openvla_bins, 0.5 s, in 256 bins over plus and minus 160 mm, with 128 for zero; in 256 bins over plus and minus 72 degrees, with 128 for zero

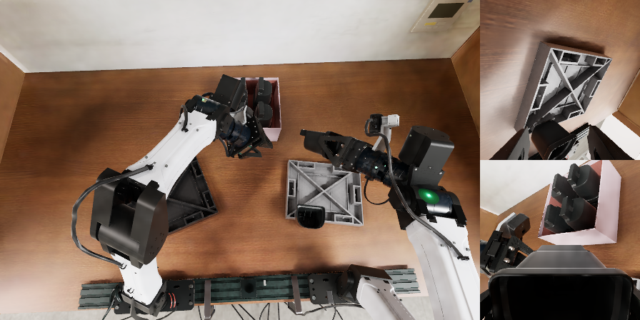R 211 -39 605, -61 -42 67, 71 9 70, 76. L 63 -31 703, 67 31 68, 72 -49 -49, 41. Camera 794, -1 -37 -93

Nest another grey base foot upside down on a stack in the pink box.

68 109 132 137 101 117 184 76 86 107 81 146 79 133
